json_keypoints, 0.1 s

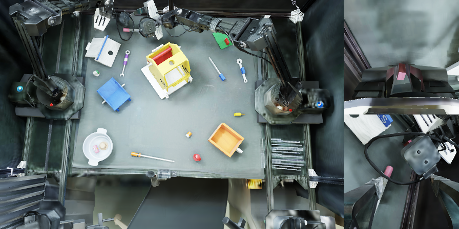R 319 151 100, 12 88 -45, 68 26 68, 62. L 360 324 18, 6 25 -96, -97 22 -1, 12. Camera -267 -11 1064, 19 0 -98, 2 -100 1
{"right": {"points": [305.1, 45.3, 154.6, 291.0, 140.5, 71.9, 347.1, 162.1, 128.1]}, "left": {"points": [352.6, 293.4, 133.6, 344.8, 327.5, 17.7, 375.9, 320.3, 17.9]}}

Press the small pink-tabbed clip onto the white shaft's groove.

{"right": {"points": [305.1, 45.4, 154.9, 290.9, 140.6, 72.2, 347.2, 162.1, 128.5]}, "left": {"points": [349.6, 296.3, 133.3, 345.8, 331.1, 18.1, 365.2, 326.6, 17.9]}}
